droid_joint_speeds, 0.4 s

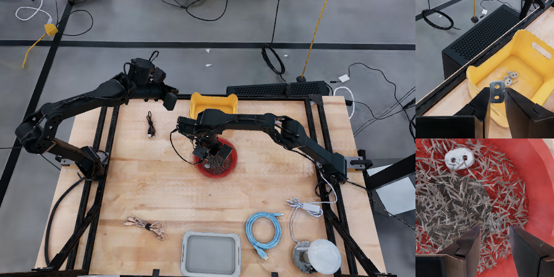R joints -11 142 124 -71 0 -68, 100 13 35, 0 1 -100, 51 86 0, 20. L joints 45 79 57 -15 7 -6, 262 144 205, 44 -67 -60, -74 -65 18, 8. Camera -311 7 1015, 43 1 -91, 2 -100 0

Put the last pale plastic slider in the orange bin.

[0.00, 0.01, -0.01, -0.01, -0.02, -0.01, 0.76, -0.26, 1.60, 1.82, -1.28, -0.29, -0.27, 1.00]
